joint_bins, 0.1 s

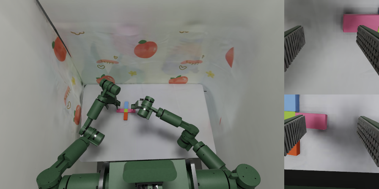R joints 158 -119 30 45 41 -85 -115, 500 37 70, 21 20 -96, 0 -98 -21, 65. L joints -137 -107 117 -63 -12 115 -32, 513 236 68, -8 0 -100, -5 -100 0, 65. Camera 41 21 1271, 43 -1 -90, -3 -100 0

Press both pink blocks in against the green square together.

130 128 129 129 129 125 129 254 126 128 127 128 127 130 128 254
